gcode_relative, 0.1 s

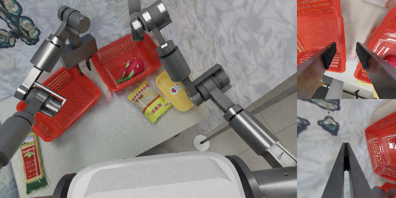R 722 0 349, 80 1 -60, -60 -2 -80, 0. L 575 271 141, -17 8 -98, 61 -77 -17, 43. Camera 67 10 997, 35 -4 -93, -11 -99 0

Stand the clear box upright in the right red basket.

T2 G91 G1 X0.8 Y4.5 Z0.1 A0.5 B-0.2 C0.6 S44.3
